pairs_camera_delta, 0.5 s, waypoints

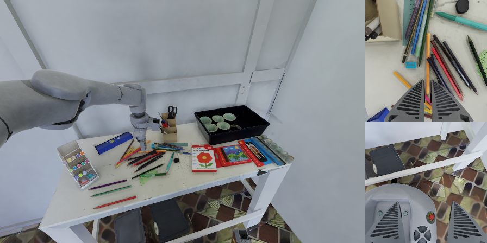R 241 637 697, -2 62 78, 100 0 2, 119. L -217 152 835, -7 78 62, 7 63 -78, 15. Base. Camera 647, -1 -81 -59

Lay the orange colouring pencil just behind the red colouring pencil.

R: position x=+0 y=+0 z=+0 | L: position x=+0 y=+15 z=+9 rotation rx=-0.2 ry=+0.0 rz=+0.0 grip=+1
